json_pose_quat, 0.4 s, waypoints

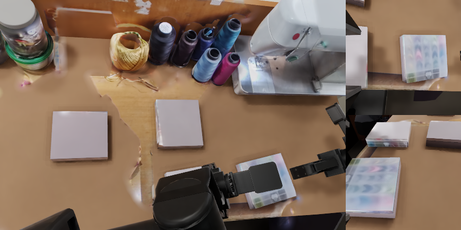R 221 -264 86, -12 66 -74, 14 -73 -67, 107. L 191 -59 96, 5 -47 -88, -99 -12 1, 74. Camera 147 187 735, 33 -23 -92, -8 -97 21
{"right": {"position": [0.221, -0.264, 0.086], "rotation": [0.357, -0.930, -0.086, 0.033], "gripper": 0.107}, "left": {"position": [0.191, -0.059, 0.096], "rotation": [0.164, 0.727, -0.642, 0.179], "gripper": 0.074}}

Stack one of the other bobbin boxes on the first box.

{"right": {"position": [0.220, -0.265, 0.086], "rotation": [0.355, -0.930, -0.084, 0.033]}, "left": {"position": [0.198, -0.144, 0.060], "rotation": [0.123, 0.755, -0.627, 0.145], "gripper": 0.073}}
